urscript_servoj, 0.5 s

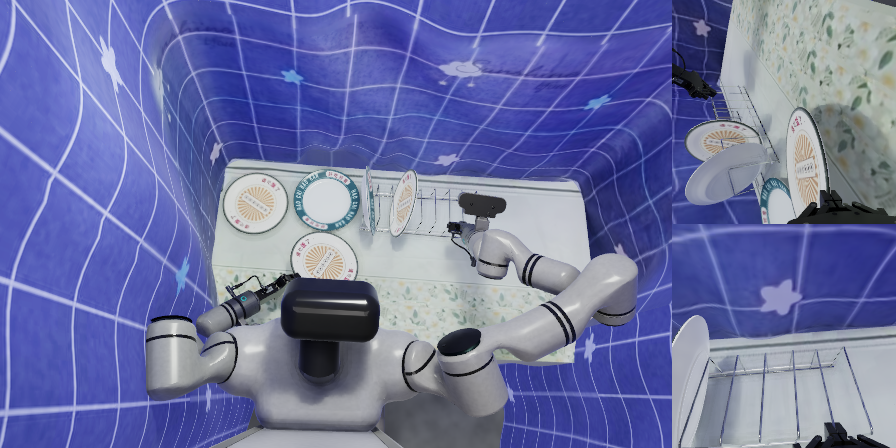R joints 38 49 -156 -116 35 46 87, 364 -329 107, 49 -5 -87, -9 -100 0, 3. L joints 17 -82 148 110 153 -2 -81, 217 81 78, 55 -66 -52, -32 40 -86, 3. Camera -46 -24 1292, 32 1 -95, 4 -100 0
servoj([0.6680, 0.8556, -2.7240, -2.0161, 0.6032, 0.7987, 1.5266]) # right
rq_move(244) # right
servoj([0.2890, -1.4330, 2.5856, 1.9234, 2.6738, -0.0282, -1.4122]) # left
rq_move(243) # left

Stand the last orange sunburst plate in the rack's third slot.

rq_move(255) # right
servoj([0.3710, -1.3642, 2.4724, 2.1750, 2.5964, 0.1616, -1.4972]) # left
rq_move(254) # left
